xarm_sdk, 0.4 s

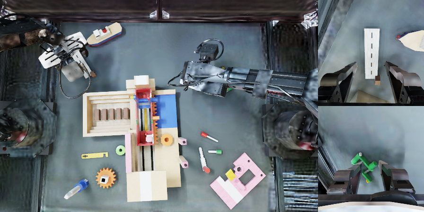R 146 -180 56, 3 -49 -87, 27 84 -47, 31. L 241 297 51, -2 -2 -100, 56 -83 1, 56. Camera 0 1 699, 12 0 -99, 1 -100 0
right.set_servo_cartesian([145.8, -179.7, 55.5, -151.7, 9.2, 167.3])
right.set_gripper_position(433)
left.set_servo_cartesian([240.6, 296.5, 50.6, 179.6, 1.9, 34.0])
left.set_gripper_position(778)

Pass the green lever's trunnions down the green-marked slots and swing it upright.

right.set_servo_cartesian([158.8, -189.7, 60.3, -150.4, 26.3, 159.2])
right.set_gripper_position(449)
left.set_servo_cartesian([240.7, 296.3, 50.8, 179.5, 1.9, 33.9])
left.set_gripper_position(779)
